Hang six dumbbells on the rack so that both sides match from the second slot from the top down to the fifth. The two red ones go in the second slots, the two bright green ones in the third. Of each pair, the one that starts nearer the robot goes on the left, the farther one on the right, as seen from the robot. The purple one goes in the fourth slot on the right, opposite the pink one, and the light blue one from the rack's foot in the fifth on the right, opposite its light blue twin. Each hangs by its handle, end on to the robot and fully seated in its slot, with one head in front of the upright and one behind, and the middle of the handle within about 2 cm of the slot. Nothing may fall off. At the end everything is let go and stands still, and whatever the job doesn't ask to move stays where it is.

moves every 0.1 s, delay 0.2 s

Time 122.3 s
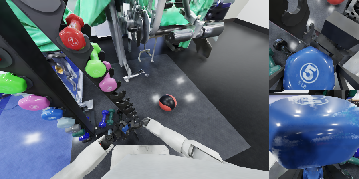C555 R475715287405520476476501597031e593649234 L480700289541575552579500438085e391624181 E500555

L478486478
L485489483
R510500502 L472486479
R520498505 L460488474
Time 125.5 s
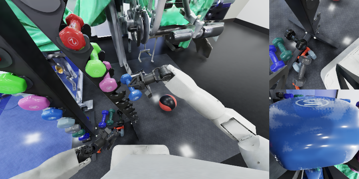C555 R491606328410542486460409485031e620619270 L456688274541575552578501438085e361585192 E500555

R501481523498509509490
R500481521498509510490
R500480520498508510490
R501482517498507508490
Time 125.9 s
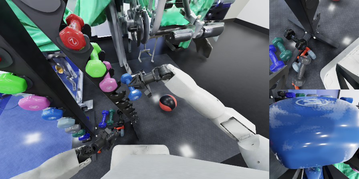C555 R491606329410543488459410486031e620618271 L456688274541575552579501438085e361586192 E500555

R501487510499504506490
R499491504500502505490
R498494500500500503490
R499498500
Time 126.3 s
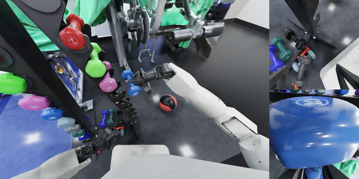C555 R492603334408538493463408490031e621618271 L456688274541575552579500438085e361586192 E500555

hold
hold
R488497497499500502490
R476494494499500504490
R470494490500500503490
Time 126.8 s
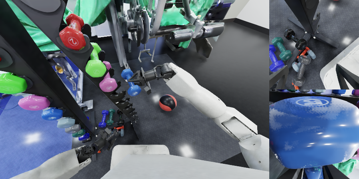C555 R492602334407536494465407490031e620618271 L456688274541575552579500438085e361586192 E500555

R470497488e485502510
R474499488e489499510
R478499492
R480497495
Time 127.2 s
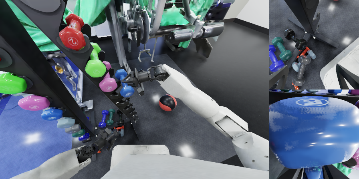C555 R481601331406533493468406491031e615620274 L456688274541575552579500438085e361586192 E500555

R481499495
R483504493
R485508493
R488510496e495501503
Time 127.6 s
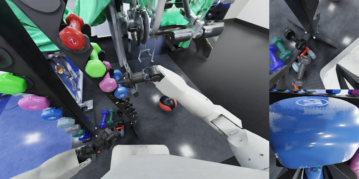C555 R474599329406532494468406491031e611621276 L456688274541575552579500438085e361586192 E500555

R489511498e496501502
R492512499
R495510501
R496508500
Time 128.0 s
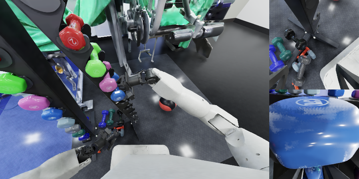C555 R470602326406533493468406491031e608621277 L456688274541575552579500438085e361586192 E500555

R496509499
R496511498
R497513498
R498512498e503500499
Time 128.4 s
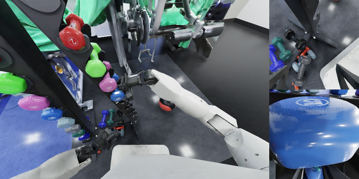C555 R469606327406533494467406490031e608622276 L456688274541575552579500438085e361586192 E500555

R499510498e504498501
R500511499
R499515499
R499517499
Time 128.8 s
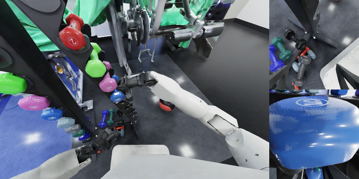C555 R468607327405531493470405491031e608622276 L456688274541575552579500438085e361586192 E500555

R499518499
R500518499500500497490
R500518499501500496490e502501499
R500518499501500496490
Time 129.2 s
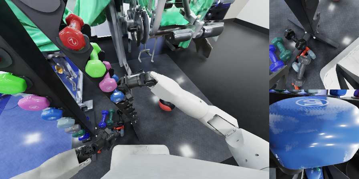C555 R468607327405529493471405491031e609622276 L456688274541575552579500438085e361586192 E500555

R500518499501501495490
R500518499501501495490
R500518499501501495490
R500517499501500496490
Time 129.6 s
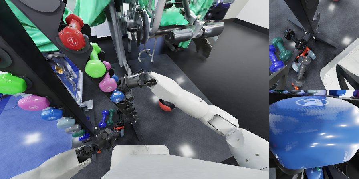C555 R468607327404529493472404491031e609622276 L456688274541575552579500438085e361586192 E500555

R500517499501500496490
R500517499501500496514
R500516500501500496514
R500516499501500496513
R502518500500501494500
R503519500500501494500
R503520500500501494500
